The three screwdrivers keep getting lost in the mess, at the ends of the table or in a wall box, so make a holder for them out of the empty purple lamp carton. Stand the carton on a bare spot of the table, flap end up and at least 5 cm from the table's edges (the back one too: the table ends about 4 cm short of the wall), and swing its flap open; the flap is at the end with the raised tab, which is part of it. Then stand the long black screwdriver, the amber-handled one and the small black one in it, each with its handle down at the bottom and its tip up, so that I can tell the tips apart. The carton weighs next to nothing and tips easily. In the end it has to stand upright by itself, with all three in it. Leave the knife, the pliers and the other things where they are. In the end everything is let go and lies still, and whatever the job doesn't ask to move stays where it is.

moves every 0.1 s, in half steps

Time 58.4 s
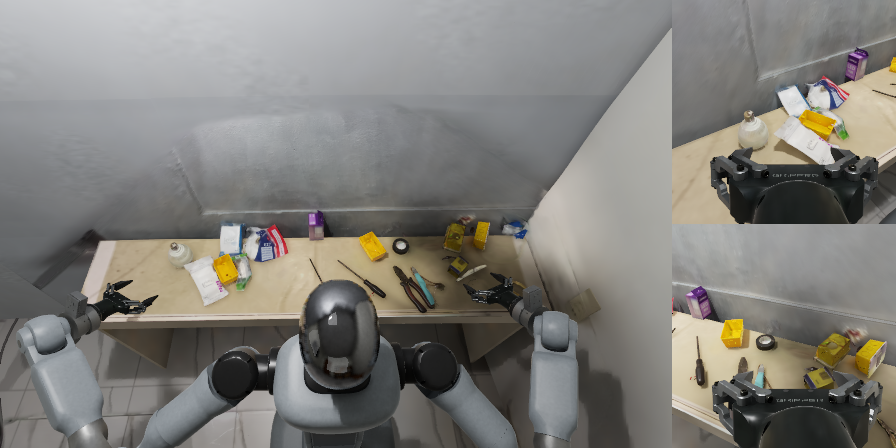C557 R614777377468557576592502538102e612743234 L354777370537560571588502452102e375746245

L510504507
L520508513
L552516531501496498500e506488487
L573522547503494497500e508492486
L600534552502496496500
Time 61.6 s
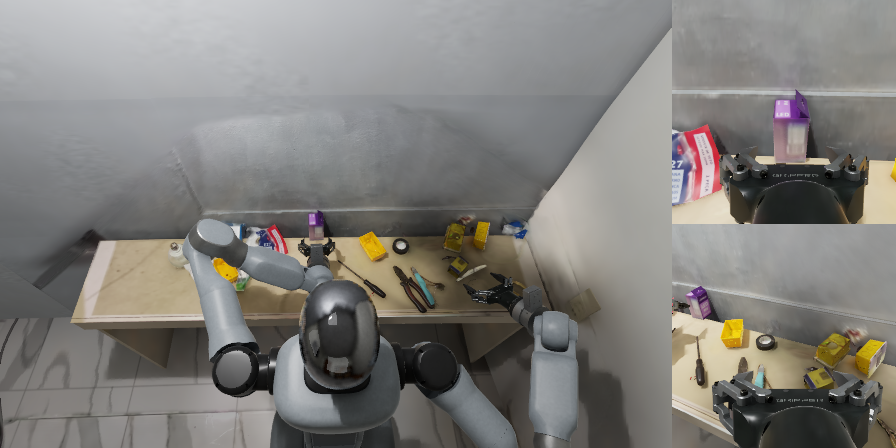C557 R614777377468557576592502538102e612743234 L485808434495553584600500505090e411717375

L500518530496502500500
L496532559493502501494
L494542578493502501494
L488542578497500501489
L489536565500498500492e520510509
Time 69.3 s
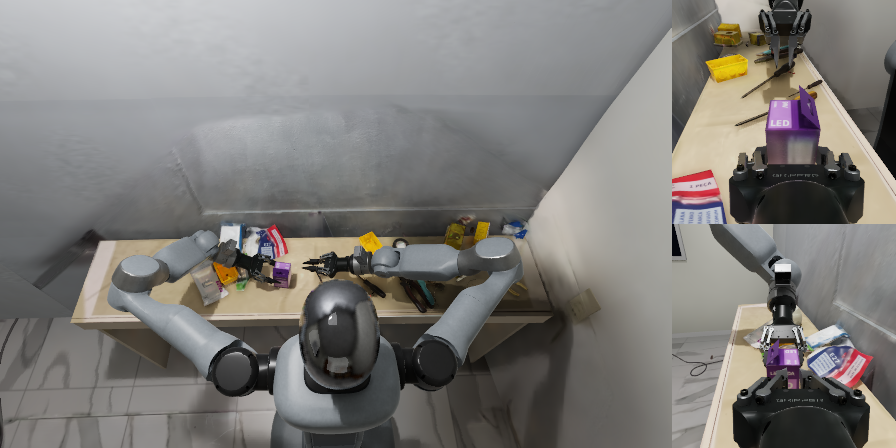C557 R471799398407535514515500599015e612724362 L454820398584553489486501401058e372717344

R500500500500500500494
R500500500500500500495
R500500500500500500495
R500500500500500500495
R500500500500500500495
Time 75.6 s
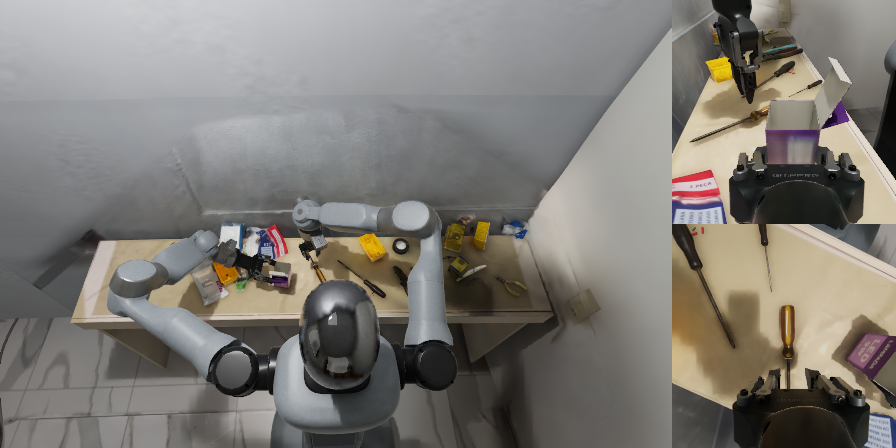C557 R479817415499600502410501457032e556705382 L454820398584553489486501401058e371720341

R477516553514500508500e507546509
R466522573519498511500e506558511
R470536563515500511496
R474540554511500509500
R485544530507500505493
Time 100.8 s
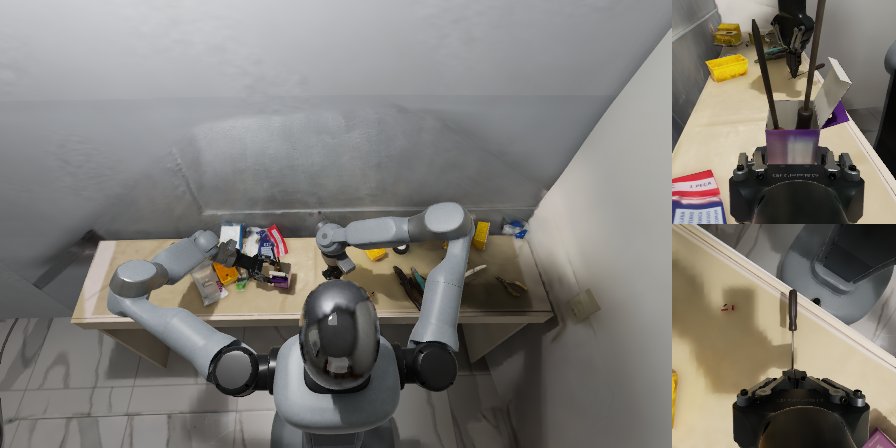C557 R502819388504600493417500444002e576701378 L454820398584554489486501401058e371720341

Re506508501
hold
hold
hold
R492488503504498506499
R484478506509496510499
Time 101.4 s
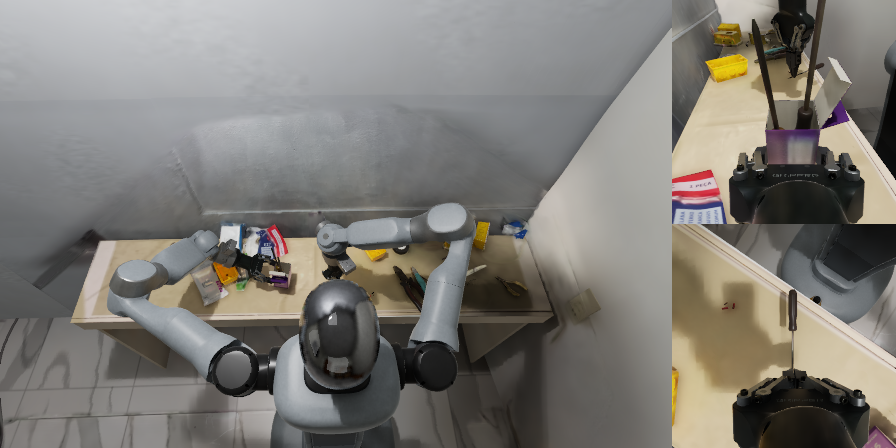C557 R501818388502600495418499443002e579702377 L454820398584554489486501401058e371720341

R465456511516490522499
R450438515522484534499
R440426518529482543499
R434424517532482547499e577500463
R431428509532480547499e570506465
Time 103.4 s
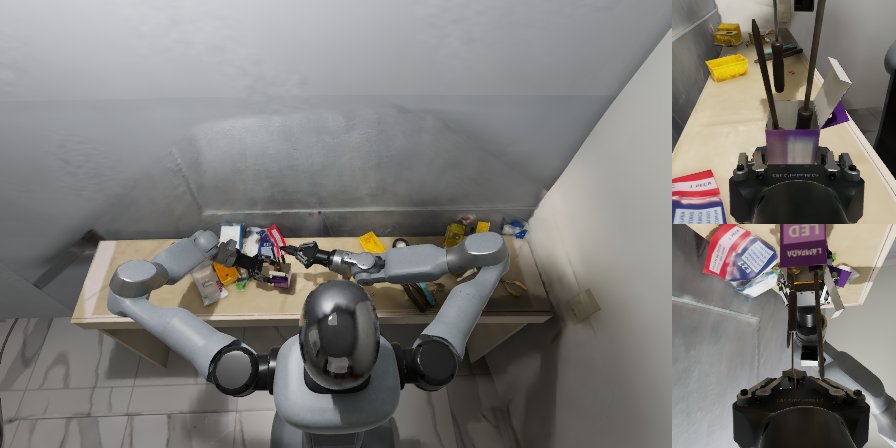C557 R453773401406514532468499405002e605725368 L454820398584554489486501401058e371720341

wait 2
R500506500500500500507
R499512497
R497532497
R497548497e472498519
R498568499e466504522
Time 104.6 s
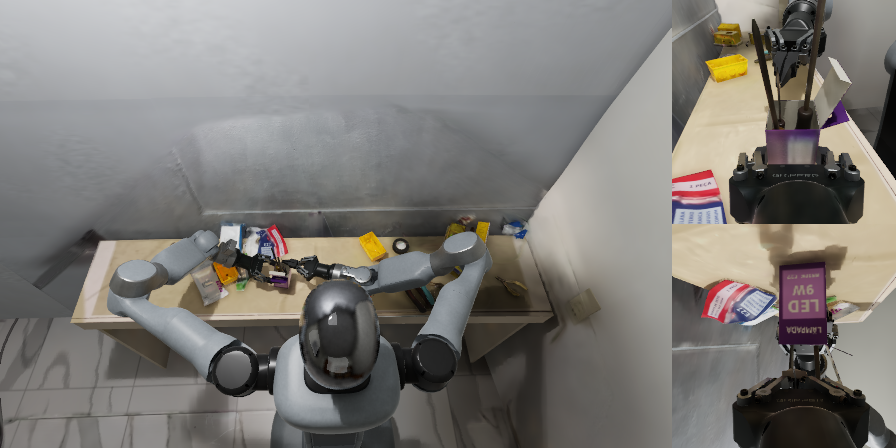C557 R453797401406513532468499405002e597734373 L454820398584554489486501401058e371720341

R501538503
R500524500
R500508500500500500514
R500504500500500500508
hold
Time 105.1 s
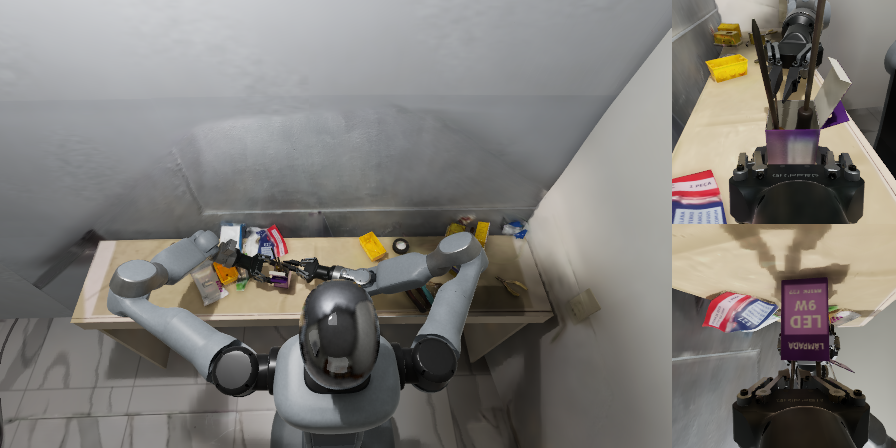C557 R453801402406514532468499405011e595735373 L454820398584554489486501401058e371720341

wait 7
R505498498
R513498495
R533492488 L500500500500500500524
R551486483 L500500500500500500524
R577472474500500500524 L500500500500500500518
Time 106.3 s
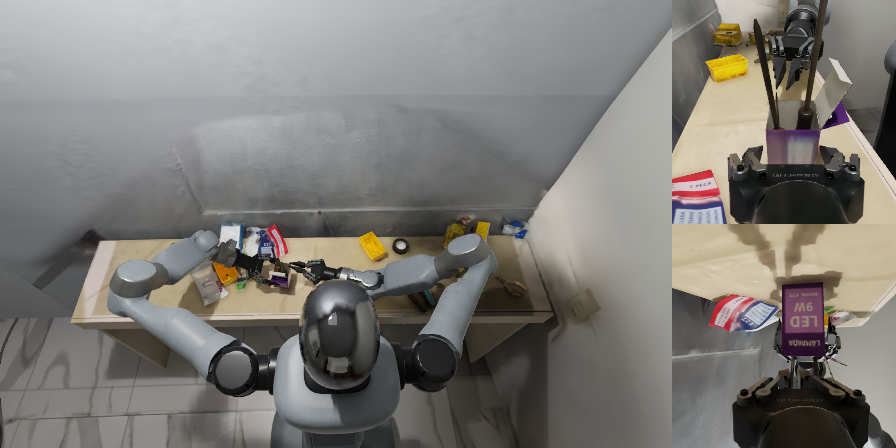C557 R461800399406514532468499405014e602733369 L454820398584554489486501401078e370720341

R595464467500500500524 L500500500500500500505
R592460468500500500540 L494496499
R580462471500500500537 L487492501
R554470480500500500540 L465474506
R536480487499500502526e542498453 L447458512
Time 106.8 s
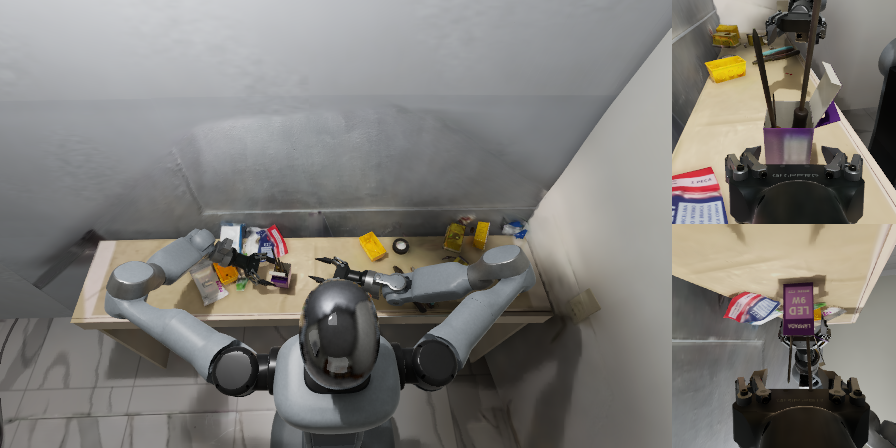C557 R480792393406514532468500405072e619724356 L449816397584553488486500401081e369719339

R514488493500500500514e526510470 L425438518
R504496500500502500505 L415422520
R499494497 L414420524
L421424520e487496470
L443446515
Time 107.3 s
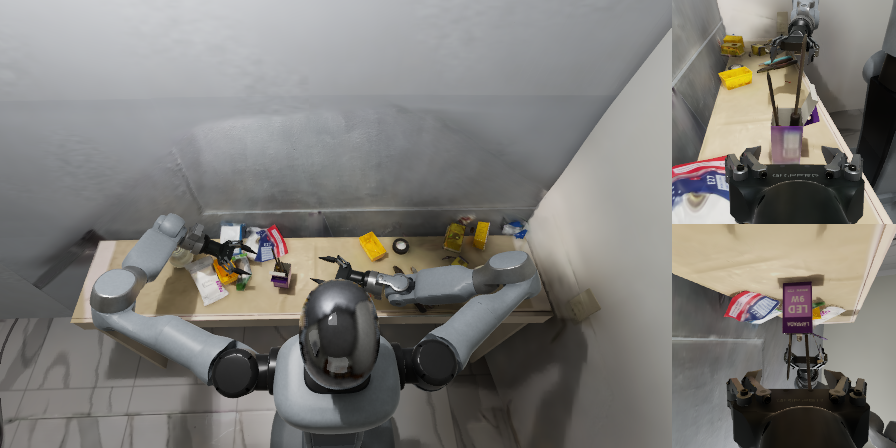C557 R481792392406514532468500405081e622726352 L430799400584553488486500401081e365716331

L464464513
L484484506
L493494506
hold
hold
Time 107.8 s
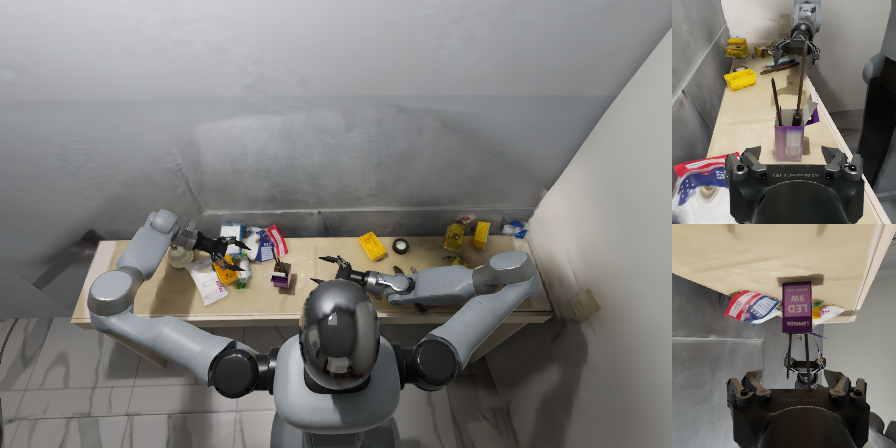C557 R481791392406514532468499405081e622726352 L426796402584554489486501401081e365716330

hold
hold
hold
hold
hold
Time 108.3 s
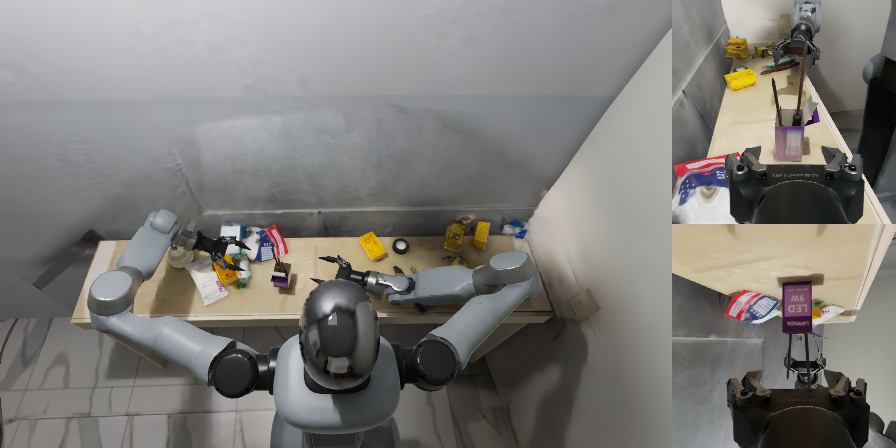C557 R481791392406514532468499405081e622726352 L426795402584553489486501401081e365716330

hold
hold
hold
hold
hold
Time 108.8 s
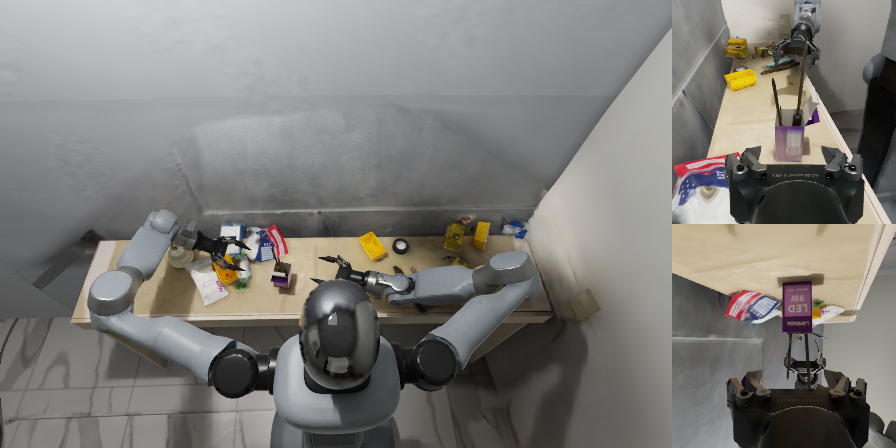C557 R481791392406514532468500405081e622726352 L426795402584553489486501401081e365716330

done
